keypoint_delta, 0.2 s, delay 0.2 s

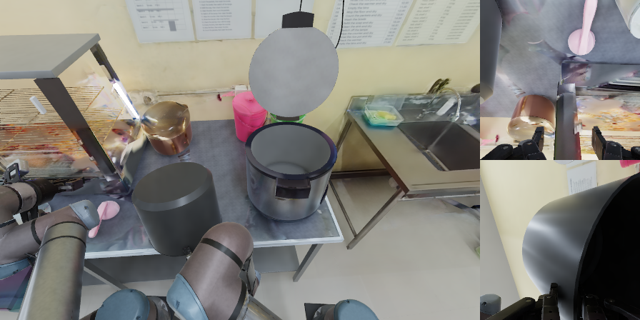R -200 802 309, -39 -65 66, -19 75 63, 24. L -570 566 445, -5 63 78, -100 0 -7, 61. Camera 916, 0 72 69, 100 0 0

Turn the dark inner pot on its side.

R496486515499509505508471477 L500500500505500500496500499
